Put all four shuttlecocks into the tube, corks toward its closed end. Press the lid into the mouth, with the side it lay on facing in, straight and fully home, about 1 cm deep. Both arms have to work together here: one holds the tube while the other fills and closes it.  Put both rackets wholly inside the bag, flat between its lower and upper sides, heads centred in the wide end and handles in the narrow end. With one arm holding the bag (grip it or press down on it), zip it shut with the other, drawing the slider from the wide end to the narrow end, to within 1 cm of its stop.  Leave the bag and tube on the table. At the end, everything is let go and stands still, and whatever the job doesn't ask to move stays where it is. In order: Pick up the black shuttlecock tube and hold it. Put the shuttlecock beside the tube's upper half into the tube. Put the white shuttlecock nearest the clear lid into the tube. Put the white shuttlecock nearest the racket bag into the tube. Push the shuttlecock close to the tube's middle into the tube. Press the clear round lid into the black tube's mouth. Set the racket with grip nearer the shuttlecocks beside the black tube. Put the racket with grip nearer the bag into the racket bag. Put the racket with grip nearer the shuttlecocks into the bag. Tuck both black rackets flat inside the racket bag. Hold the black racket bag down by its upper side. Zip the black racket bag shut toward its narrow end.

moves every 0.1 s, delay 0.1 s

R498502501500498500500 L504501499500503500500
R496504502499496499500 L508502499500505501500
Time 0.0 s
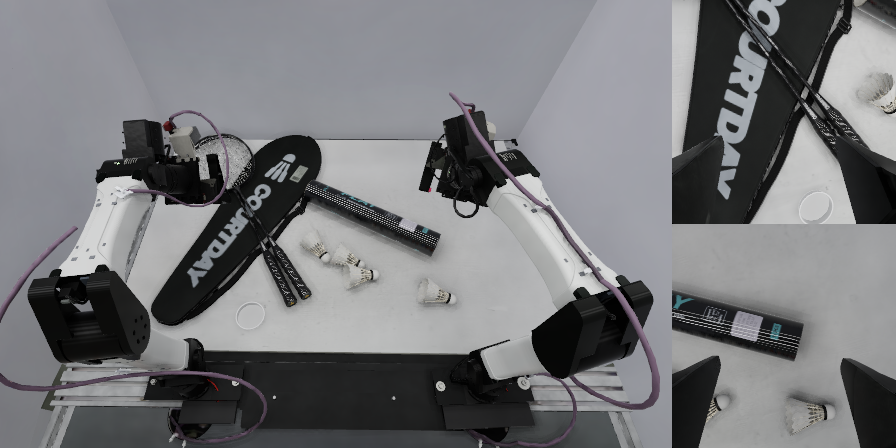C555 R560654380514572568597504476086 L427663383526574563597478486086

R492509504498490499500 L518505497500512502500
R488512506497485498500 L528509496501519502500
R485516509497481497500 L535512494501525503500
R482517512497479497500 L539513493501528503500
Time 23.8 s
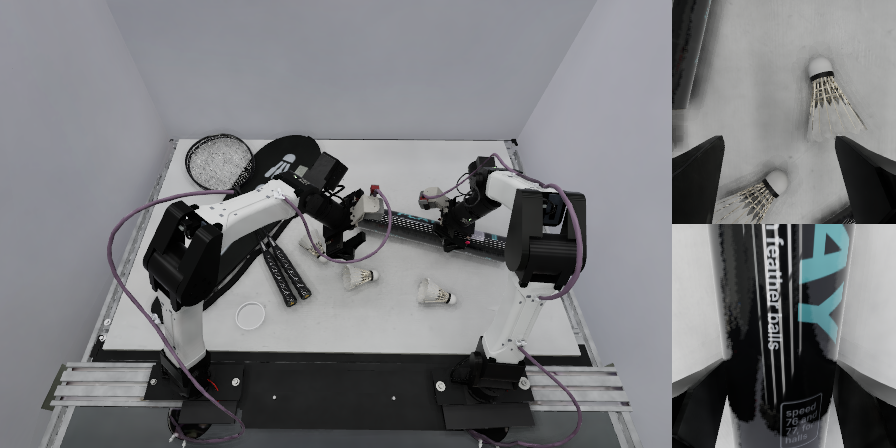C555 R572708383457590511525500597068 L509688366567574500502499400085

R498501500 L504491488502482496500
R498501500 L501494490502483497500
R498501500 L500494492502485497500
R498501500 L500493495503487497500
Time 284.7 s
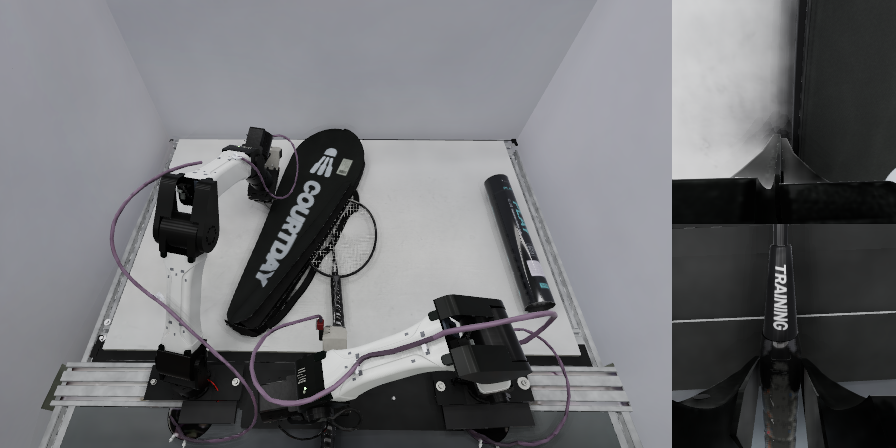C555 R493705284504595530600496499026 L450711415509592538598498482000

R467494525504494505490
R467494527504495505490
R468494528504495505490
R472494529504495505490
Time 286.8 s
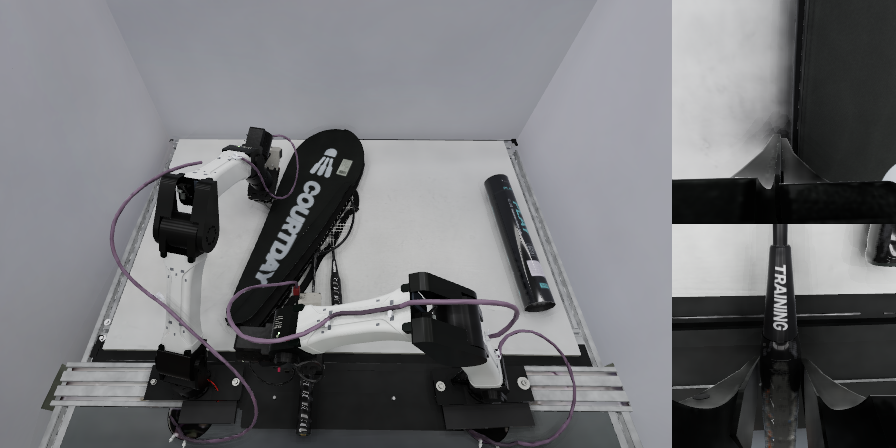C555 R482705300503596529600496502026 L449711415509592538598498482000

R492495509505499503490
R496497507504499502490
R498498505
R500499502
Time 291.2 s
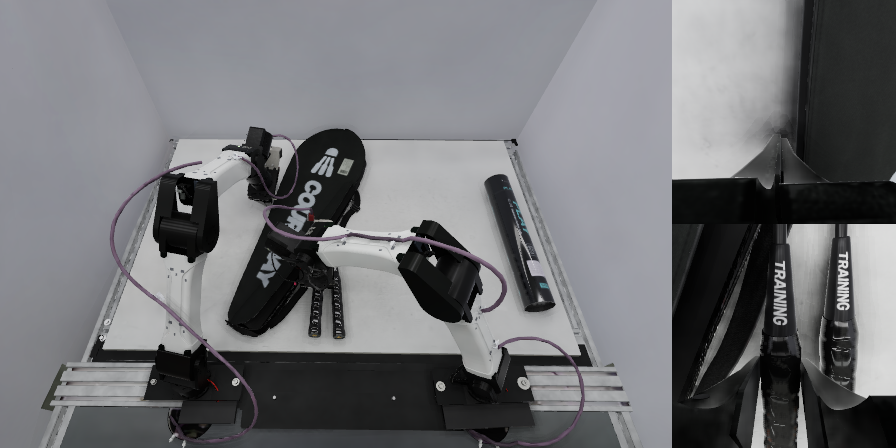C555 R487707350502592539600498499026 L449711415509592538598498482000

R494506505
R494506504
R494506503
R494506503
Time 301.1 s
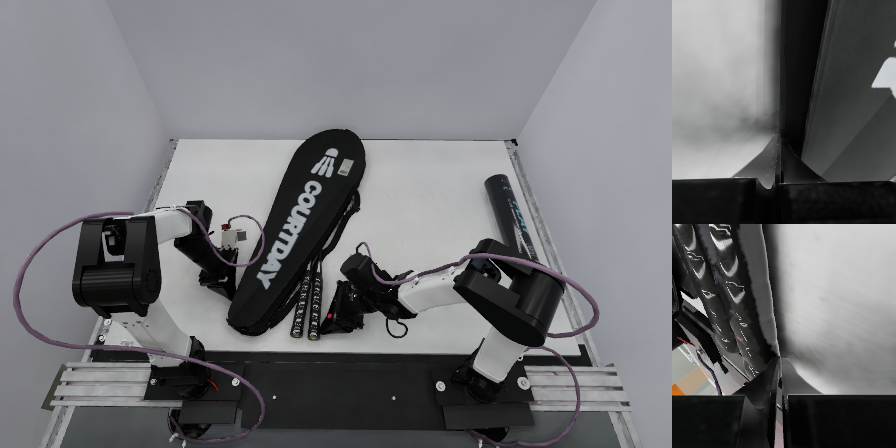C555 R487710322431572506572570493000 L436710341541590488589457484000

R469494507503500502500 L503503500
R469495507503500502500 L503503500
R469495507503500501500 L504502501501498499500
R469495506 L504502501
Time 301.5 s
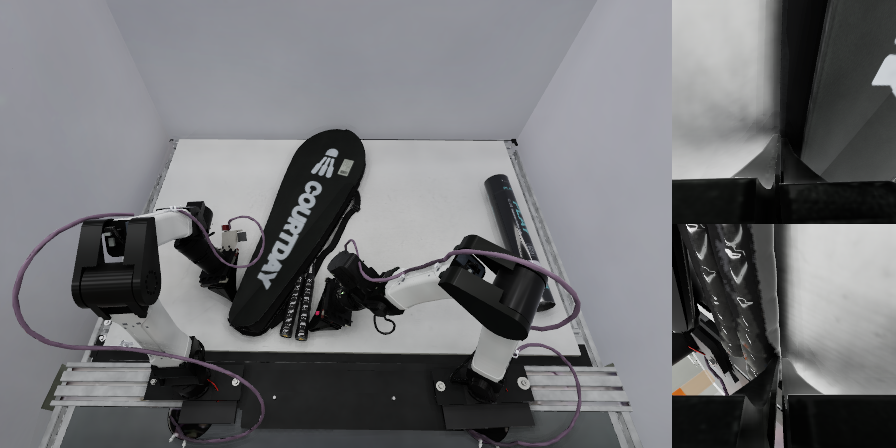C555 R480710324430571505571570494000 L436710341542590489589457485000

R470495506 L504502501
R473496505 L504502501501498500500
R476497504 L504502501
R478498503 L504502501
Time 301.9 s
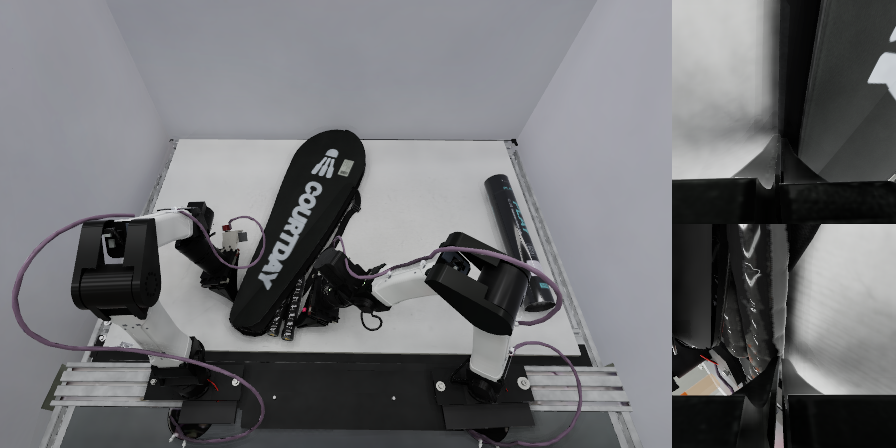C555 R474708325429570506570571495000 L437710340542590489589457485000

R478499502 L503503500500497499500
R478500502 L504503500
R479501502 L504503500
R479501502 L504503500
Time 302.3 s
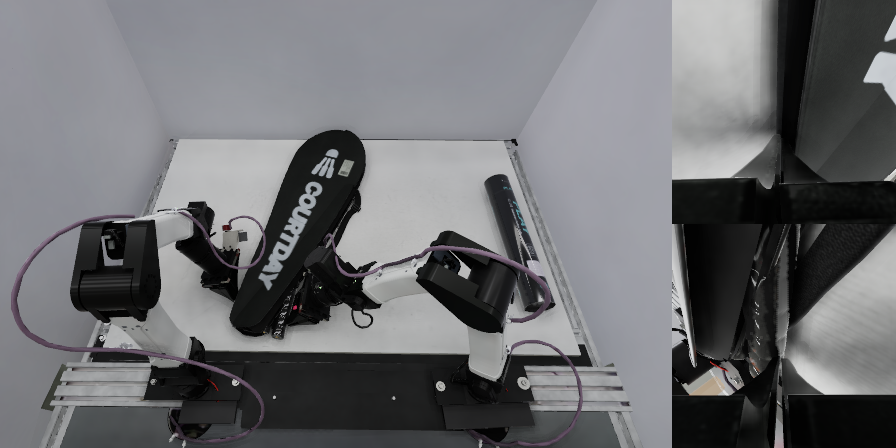C555 R468708326429570506570572495000 L438710340541590490589457486000

R480501502 L503503500
R481501502 L503503500
R484501501 L503503500
R485501501 L503503500
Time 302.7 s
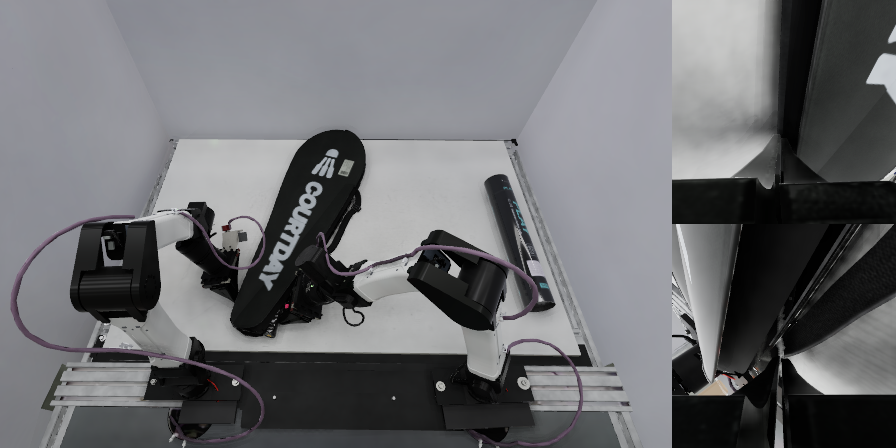C555 R464708327429570506570571495000 L438710340542590490590457487000

R485501500502500499500 L502502500
R485501500
R485500500
R484498501
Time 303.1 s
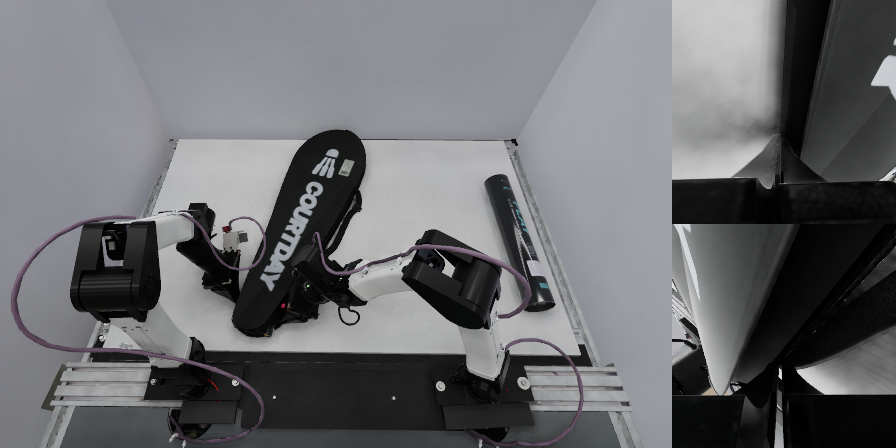C555 R463709327430571505571570494000 L438710340542590490589457487000

R484495501
R485494501503500501500
R485494501503500502500
R485493501503500502500
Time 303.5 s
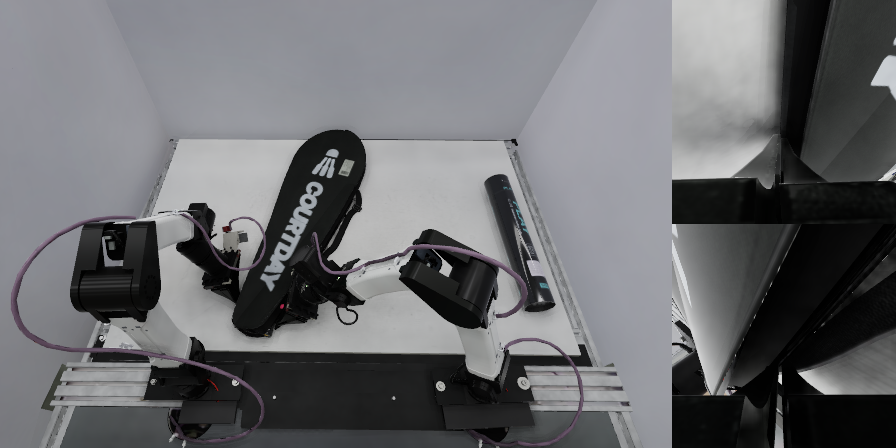C555 R463710327431573505572569494000 L438710340542590490589457487000

R485493501503500503500
R485493501503500503500
R486491502503500504500
R486490503503499505500
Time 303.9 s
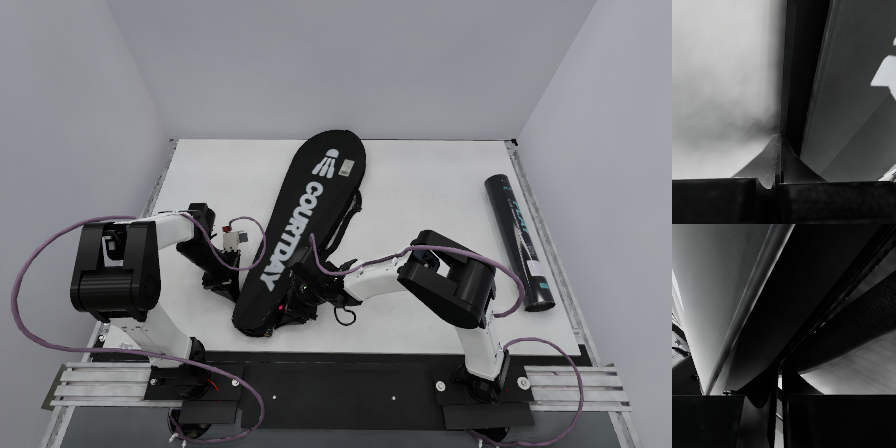C555 R463711327433574505574567494000 L438710340542590490589457487000

R487489503503499506500
R487489503503499506500
R487489503503499506500
R487489503503499506500
R487489503503499506500
R489488502503499506500
R491488502503499506500
R497488500503499506500
R502488499503499506500
R509488497503499506500
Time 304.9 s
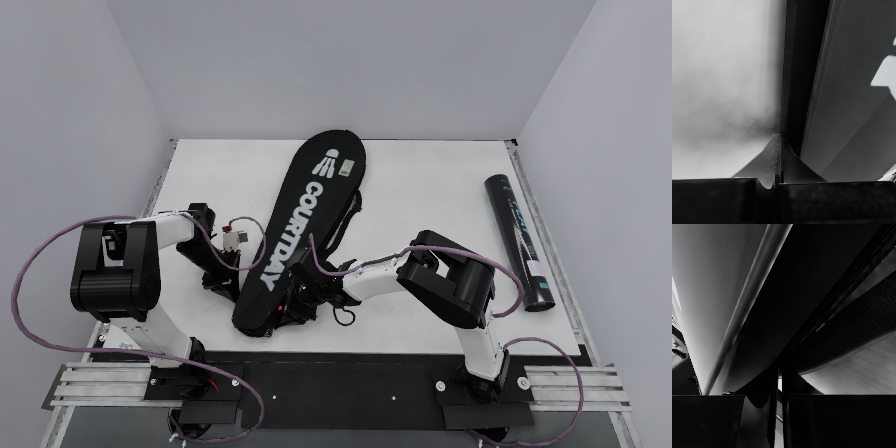C555 R463711327434575506574567494000 L438710340542590490589457487000

R515488495502499506500
R520488492502499504500
R523490491
R522492487 L497500501
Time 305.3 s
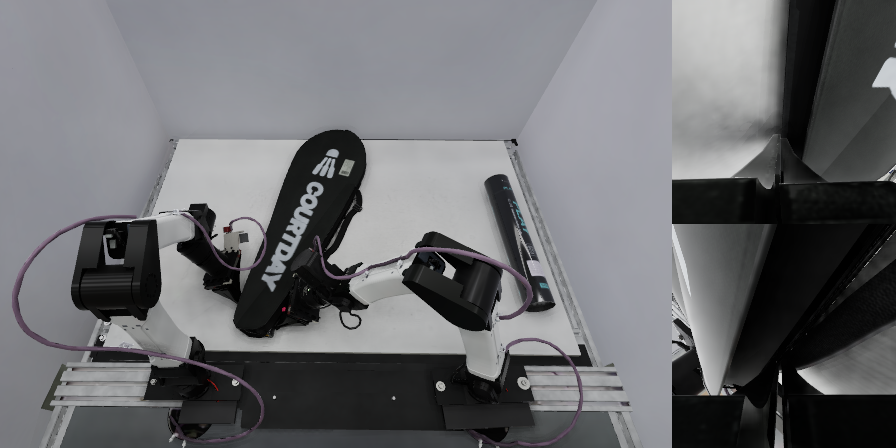C555 R465709326430571507571570495000 L439711340544589490588455488000

R520493484 L497500501
R516494479 L497499501
R513494474499500499500 L497499500
R510496475499501494500 L497499500
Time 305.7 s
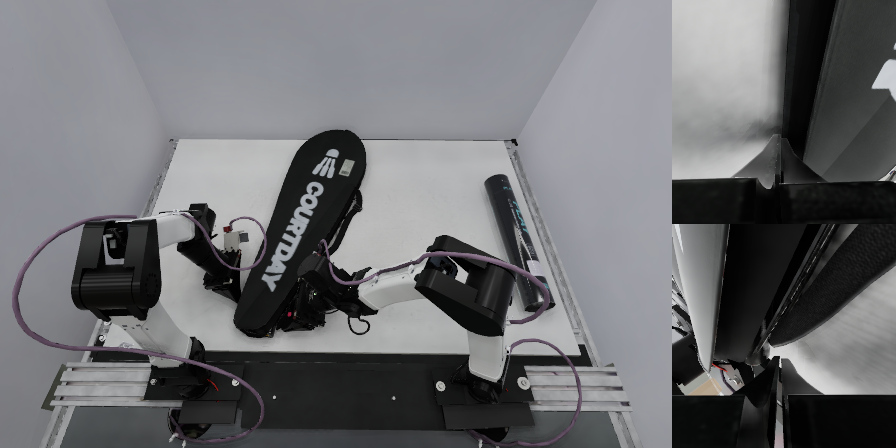C555 R467707321429570506570571497000 L439711340544589490588455488000

R508498479498503489500 L497499500
R507501483497505481500 L497499500
R504501487497506476500 L498499500
R504503488497507472500 L498499500
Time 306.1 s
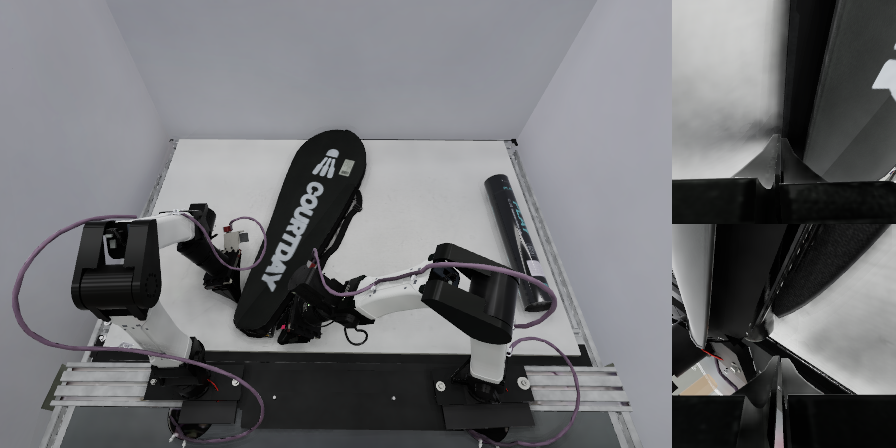C555 R464705315433574506574567496000 L439711340544589490589455488000

R511514487495507467500
R520527487494507465500
R525531489494507466500
R526527494496506473500
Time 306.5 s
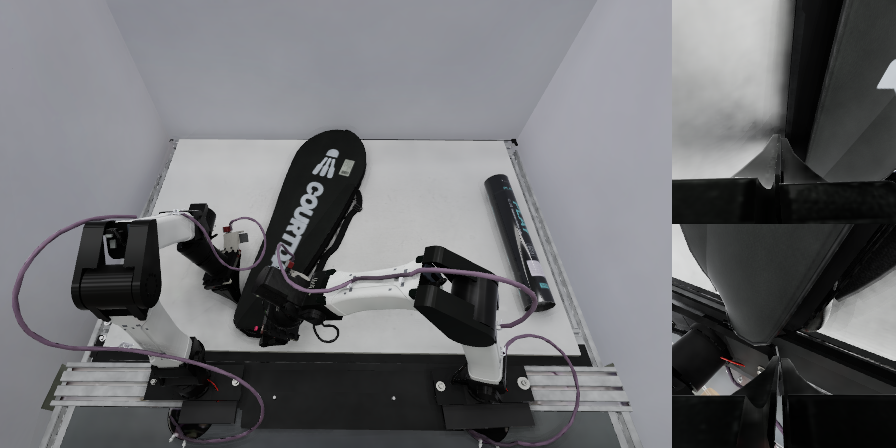C555 R457702312447585506584553492000 L439711340543590490589456488000

R522520497498504479500
R521516499499503484500
R517513500499502488500
R514513500499502490500
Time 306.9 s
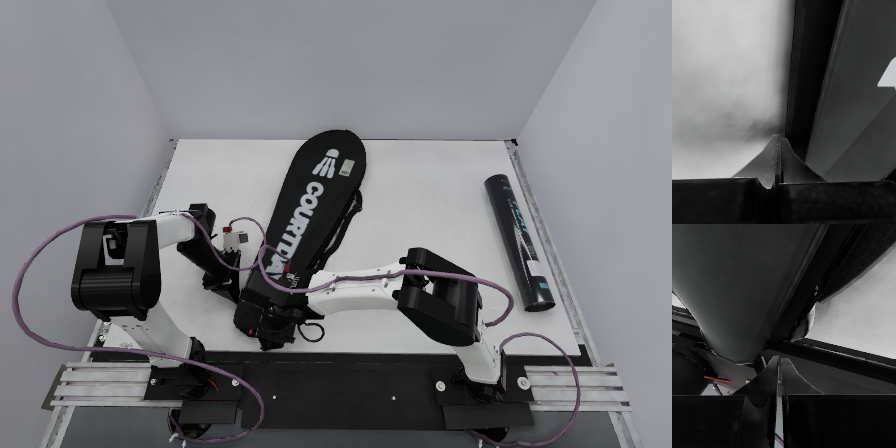C555 R457705311458591506590542488000 L439711340543590490589456488000

R513512500499501491500
R512511500499501491500
R512510500499501491500
R514510500500501491500
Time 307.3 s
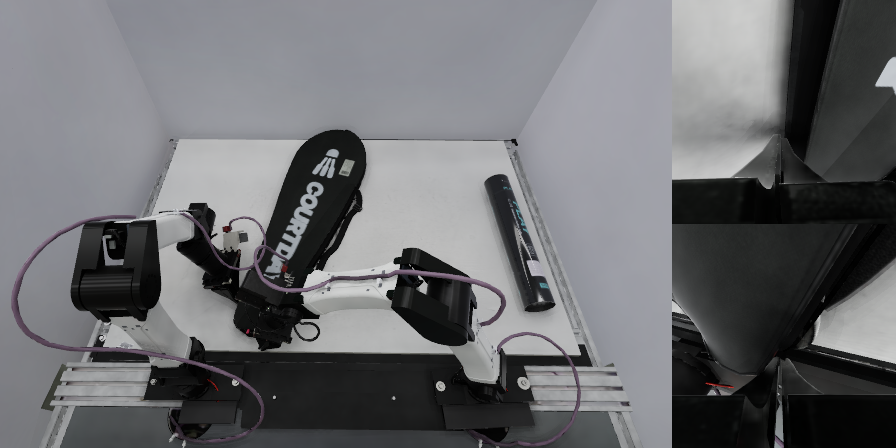C555 R455706312460591506590541487000 L439711340542590490589457487000

R516510499500501492500
R518510499500501492500
R518510499499501492500
R518510499499501492500
R518510499499501492500
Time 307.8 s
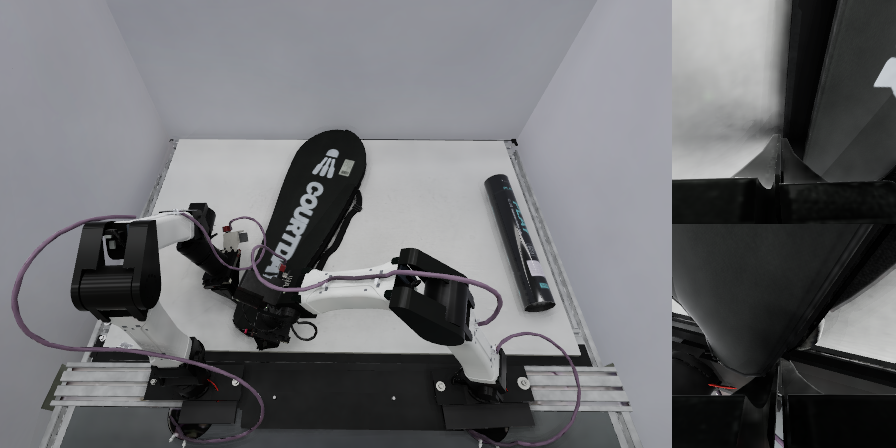C555 R455706312460592506591540487000 L439711340542590490589457487000

R517510499500501492500
R514508499500501494500
R510507499500501496500
R507505499
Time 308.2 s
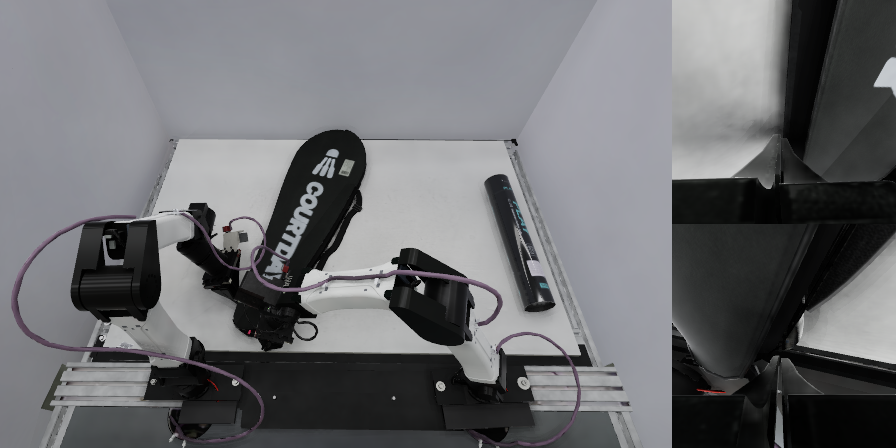C555 R458707312465593506593536487000 L439711340542590490589457487000

R505504499
R502501500
hold
R498498500
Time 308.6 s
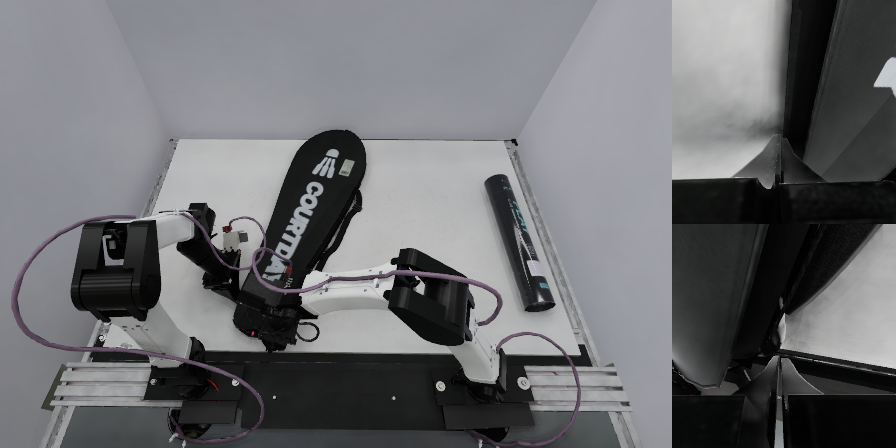C555 R459709311467594506593534486000 L439711340542590490589457487000

R498498500
R499498500
R499498500
R499498500
R498498500
R498497501
R498497501
R498497501
R498497502
R498498505
R499498507
R500498509
R500498509
R500499511
R501499513
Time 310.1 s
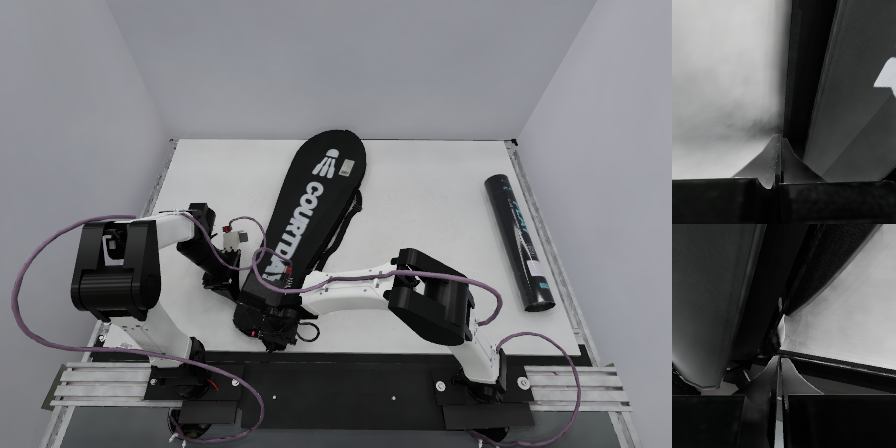C555 R460709312467594506593534486000 L439711340542590490589457487000

R501499514
R501499514
R500499513
R500499512
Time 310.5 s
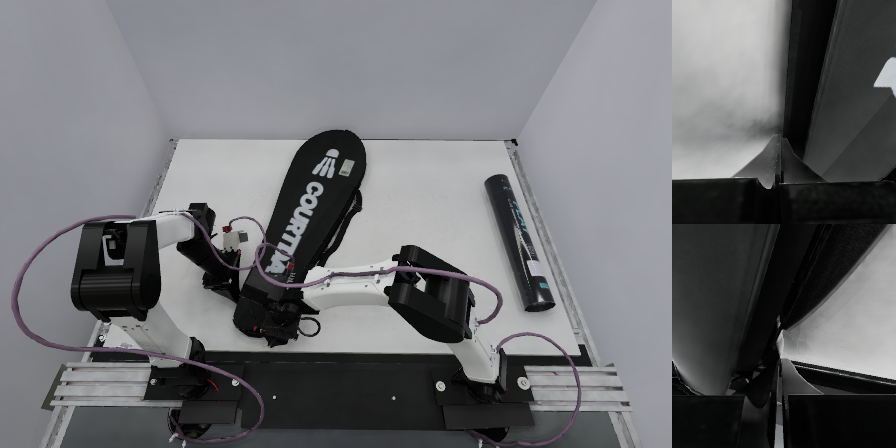C555 R460709314467594507593534486000 L439711340542590490589457487000

R499499510
R499499510
R498499508
R498499506
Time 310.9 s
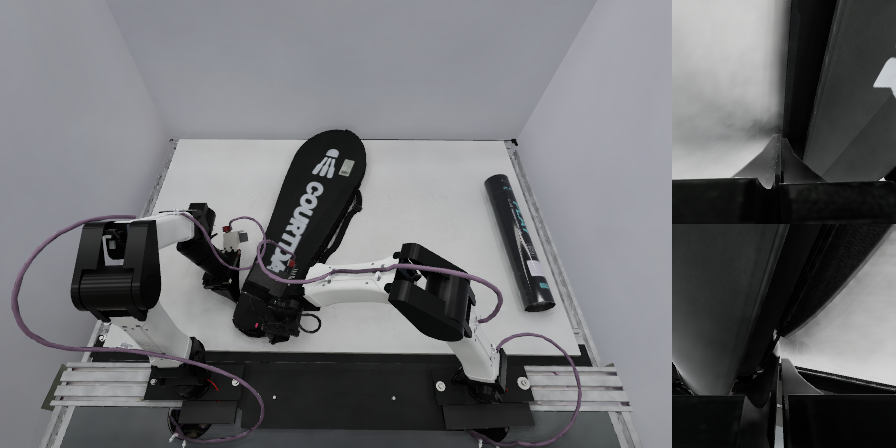C555 R461709316467594507593534486000 L439711340542590490589457487000

R498499505
R498499504
R497499504
R497499503
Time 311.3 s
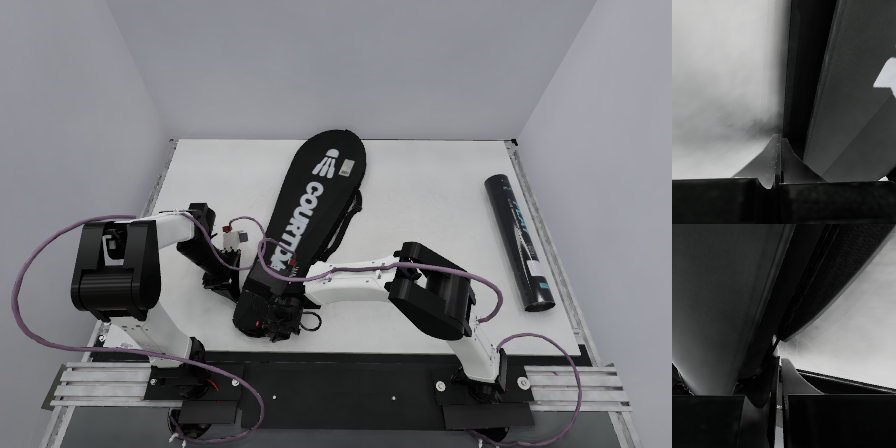C555 R461709317467594507593534486000 L439711340542590490589457487000

R497500501
R498501500
R499502499
R500502500
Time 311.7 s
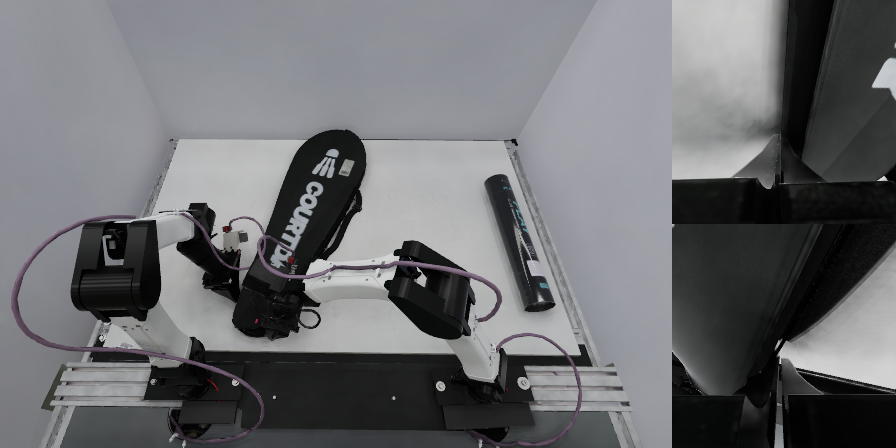C555 R460708318466594506593535487000 L439711340542590490589457487000

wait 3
R502500498
R504500497
R507499494
R511499490
R516498490
R520496490
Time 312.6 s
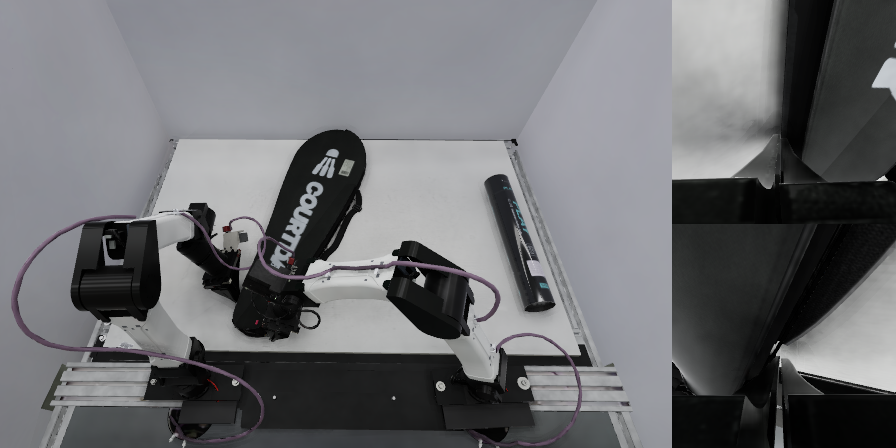C555 R461710317467594505593533487000 L439711340542590490589457487000

R518489495501500503500
R518487498501500505500
R513488502502499512500
R509489506503498517500
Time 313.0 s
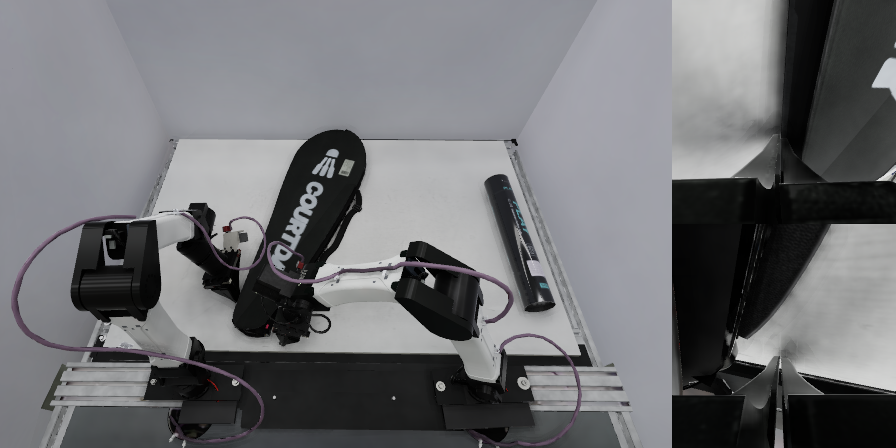C555 R467711315468595505594533486000 L439711340542590490589457487000

R503489509504497522500
R495486511505496527500
R492486508505495524500
R491486509506495524500
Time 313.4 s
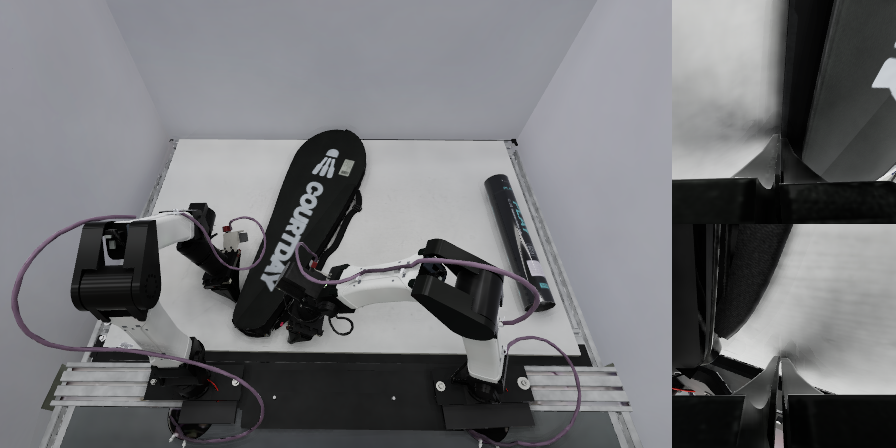C555 R471711317452587505587548488000 L439711340542590490589457487000

R491486510507495525500
R493487507506496521500
R494486506505497518500
R494487506505498516500
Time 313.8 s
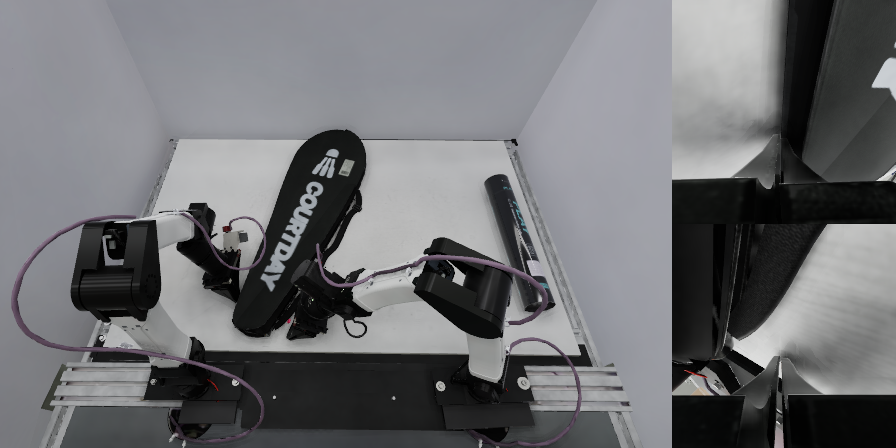C555 R470711319439579505579561491000 L439711340542590490589457487000

R496488503504498512500
R498489501504498509500
R497489499503498507500
R499490499503498506500
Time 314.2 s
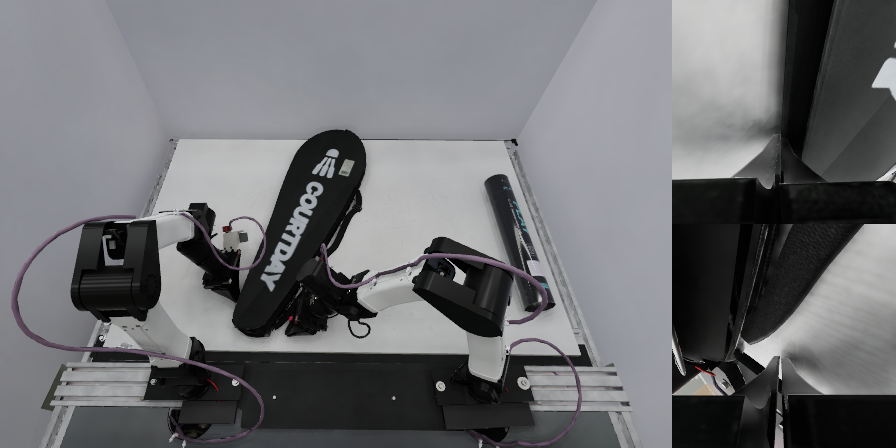C555 R469711321433574507574567493000 L439711340543590490589457487000

R501492498502498505500
R502493498502499504500
R502493499501499503500
R499491500502500503500
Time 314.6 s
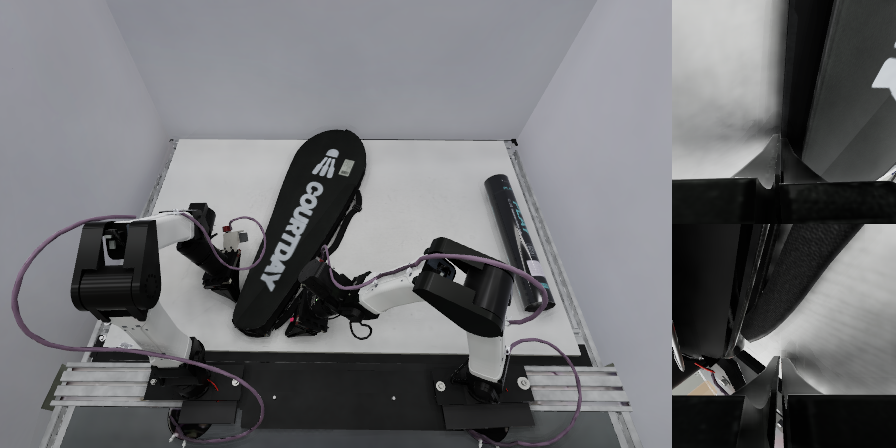C555 R469711321432573507573568494000 L439711340543590490589457487000

R497491501501500503500
R499496500
hold
R502503499
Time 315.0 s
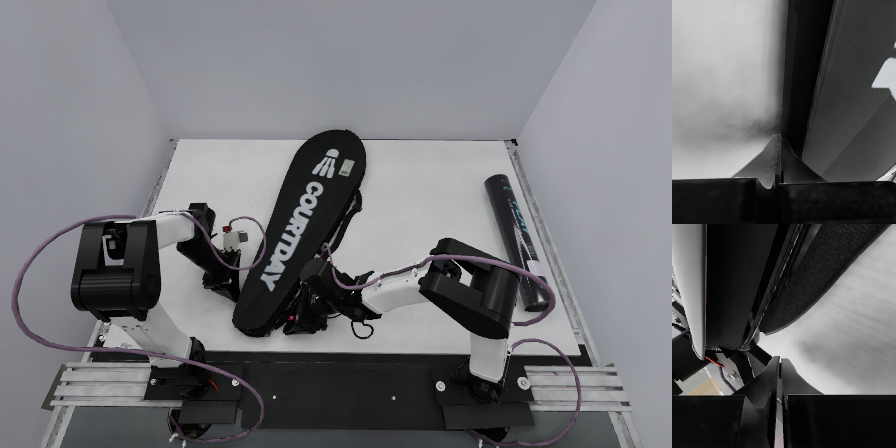C555 R468708321429570508570571496000 L439711340543590490589457487000

R501503499
R501502500
R501502500
R501502500
R501502500
R501502500
R501502500
R501502500
R500502499502500497500
R499502498505501496500
R497501495511501492500
R495499495517502489500
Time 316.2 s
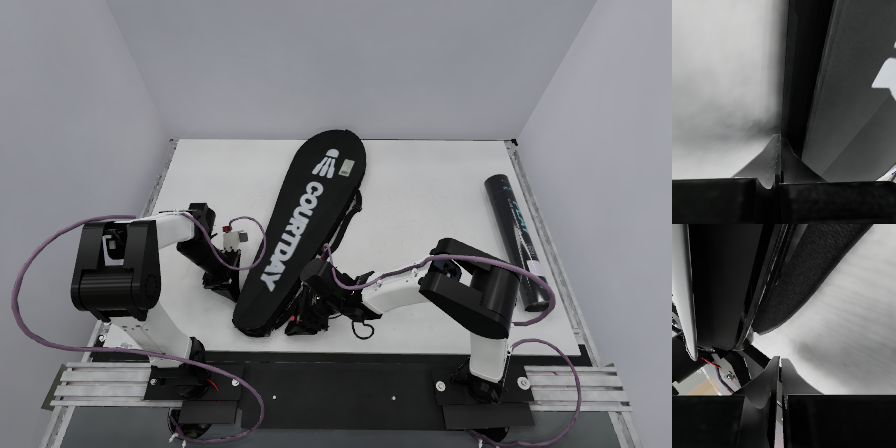C555 R470709321432572509572569495000 L439711340543590490589457487000

R491495493522502487500
R488489495526502486500
R490488500528504486500
R493490502529505485500
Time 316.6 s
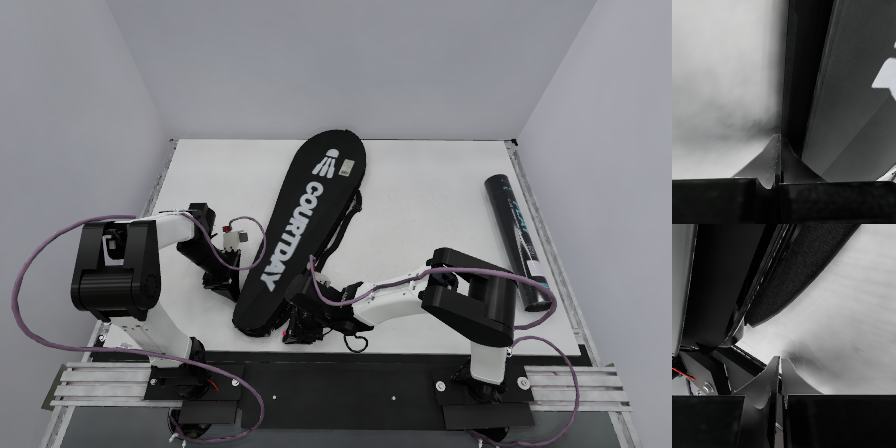C555 R466709316441578522581559508000 L439711340543590490589457487000

R497492503529506483500
R498494503529506482500
R499497504530506481500
R502504503530506480500
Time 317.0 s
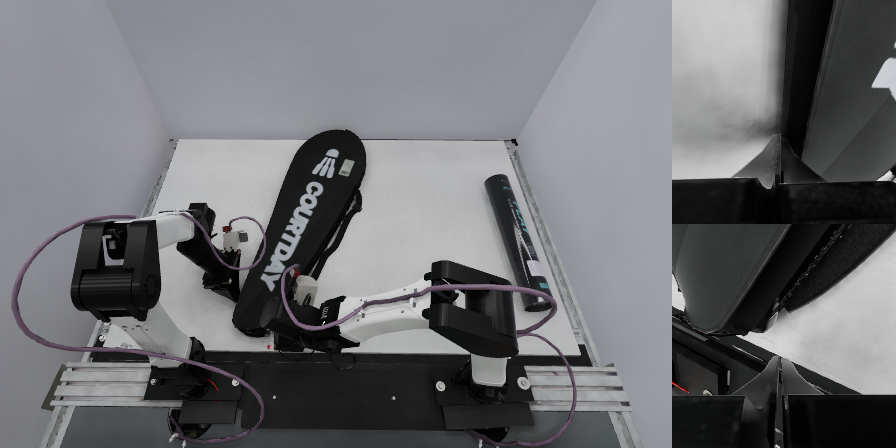C555 R462704313450576541587546519000 L439711340543590490589457487000

R506508503530506478500
R507506503530506478500
R506501503530507479500
R505498503531507480500
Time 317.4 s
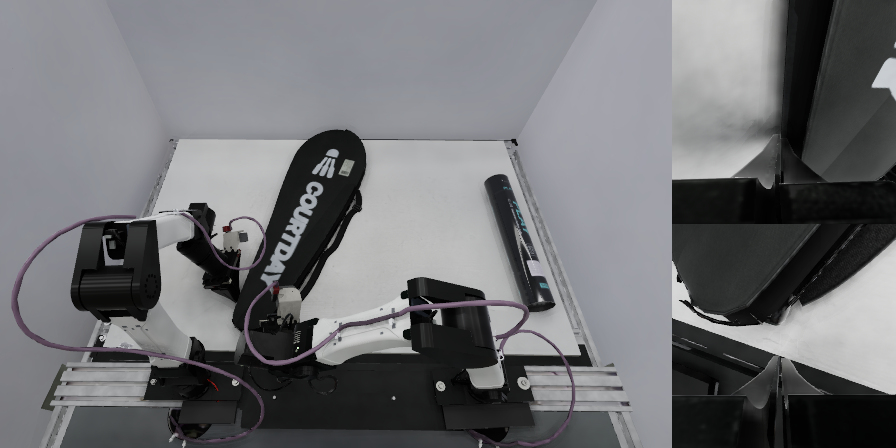C555 R461706311462573557593528525000 L439711340543590490589457487000

R506498503530507481500
R508498504530506481500
R507499508525505484500
R506498510521505487500
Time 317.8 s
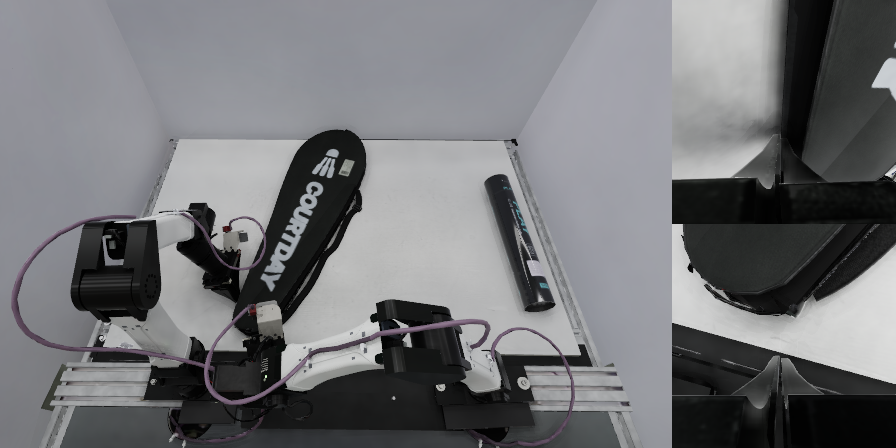C555 R458707309475564572596509526000 L439711340543590490589457487000

R506497511516504491500
R504496510512503494500
R502497509510501496500
R498498509509501497500
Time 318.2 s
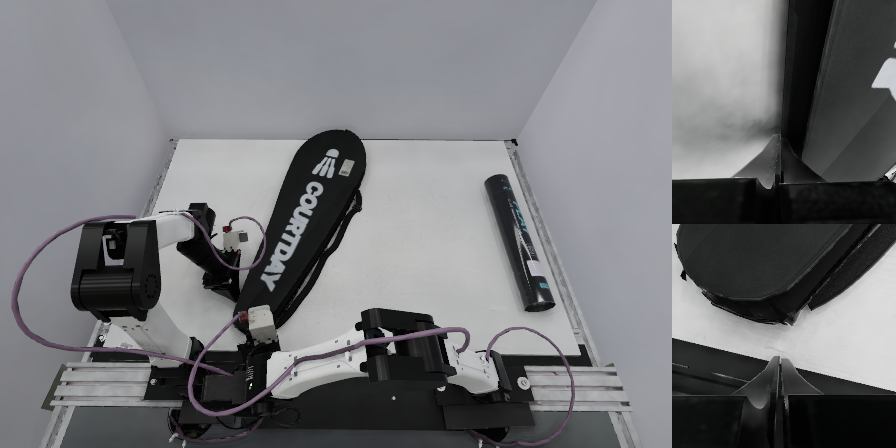C555 R459707311481559578597500524000 L439711340543590490589457487000

R498499508508501497500
R497500508508501497500
R498500507508500497500
R499499507508500497500
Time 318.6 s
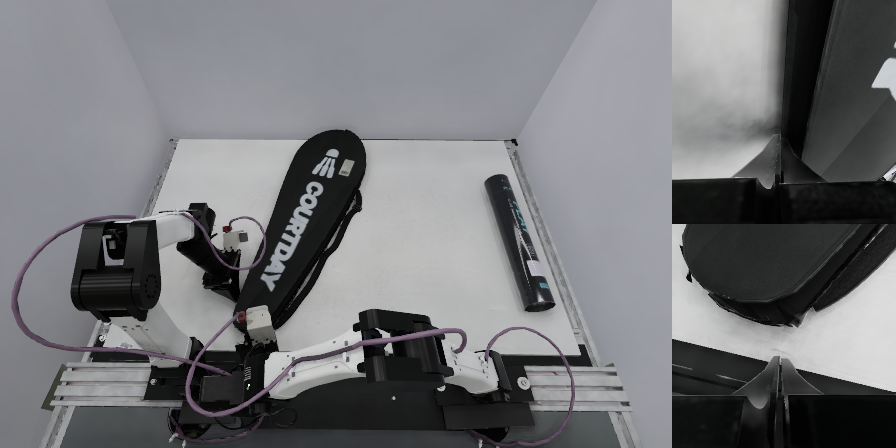C555 R457707311481559578597500524000 L439711340543590490589457487000

R500498507508500497500
R500498507508500498500
R500498507508501498500
R500498507508501498500
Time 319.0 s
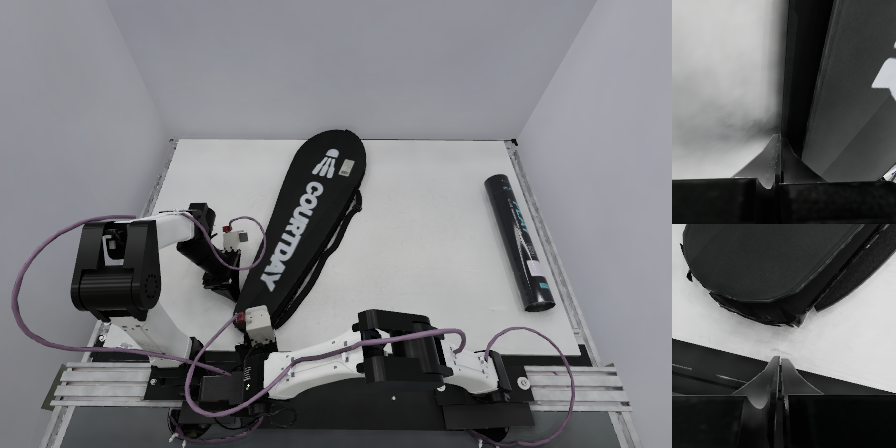C555 R457708311481559579597499525000 L439711340543590490589457487000

R500498506507501498500
R501498505505500498500
R502497503504500498500
R502497501
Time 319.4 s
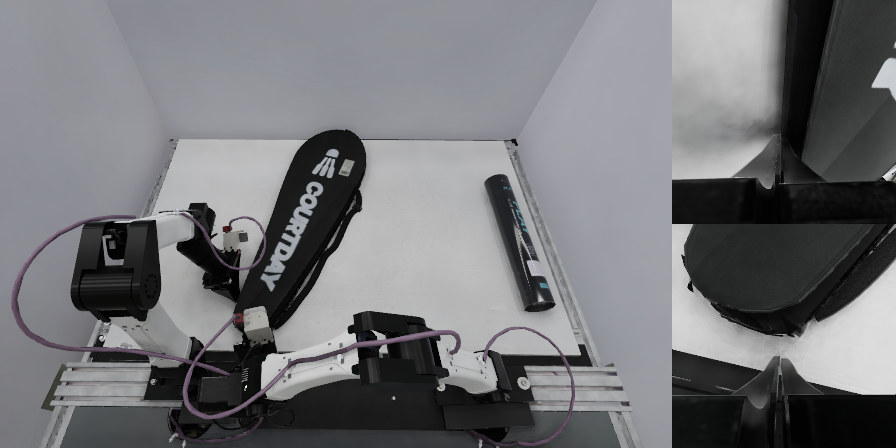C555 R457707313482554582597497524000 L439711340543590490589457487000

R501499500
R501500500
hold
R500502499
